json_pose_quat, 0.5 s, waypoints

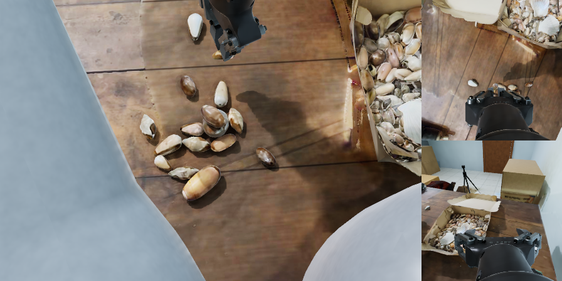R 298 -340 166, 77 20 -60, 27 -96 2, 103. L 388 91 70, -1 -3 -100, -93 -37 2, 13. Camera 13 200 850, 32 -10 -94, -9 -99 7
{"right": {"position": [0.298, -0.340, 0.166], "rotation": [0.052, -0.887, -0.124, -0.442], "gripper": 0.103}, "left": {"position": [0.388, 0.091, 0.070], "rotation": [0.018, 0.826, -0.563, 0.005], "gripper": 0.013}}

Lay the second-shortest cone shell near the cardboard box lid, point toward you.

{"left": {"position": [0.438, 0.064, 0.071], "rotation": [0.000, 0.998, -0.057, 0.007], "gripper": 0.007}}
